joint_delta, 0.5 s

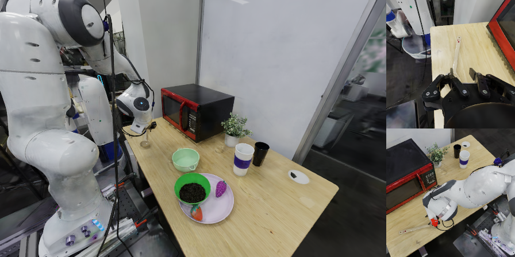R joints 26 10 14 -141 112 163 36, 394 342 98, 22 59 -78, 95 -31 4, 53. Camera 67 -484 606, 58 64 -51, 74 -68 0

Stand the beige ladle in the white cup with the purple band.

R544589486586692530394501
